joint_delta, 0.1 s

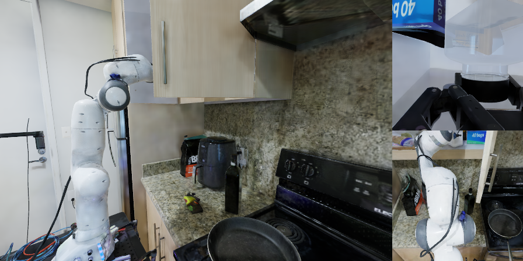R joints 4 4 -8 -63 -40 132 36, 688 -128 811, 80 -53 -27, 55 83 -1, 55. Camera -45 -742 539, 62 78 -13, 78 -62 -1

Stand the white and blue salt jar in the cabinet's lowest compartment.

R500488498474490520513460
